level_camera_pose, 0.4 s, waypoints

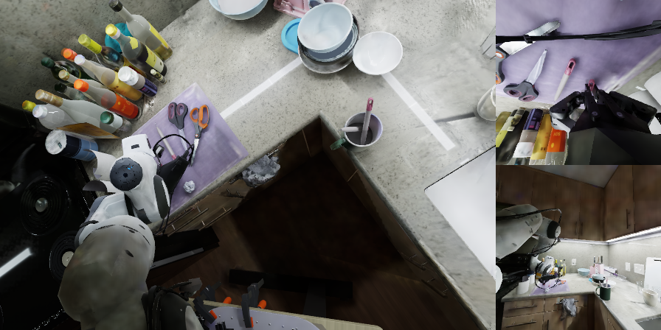R -542 832 153, -38 90 24, -53 0 -84, 12. Camera 852, -25 96 15, 97 26 0
R365708288462590524447500416012

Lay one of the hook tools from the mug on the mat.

R365708288462590524446500416027
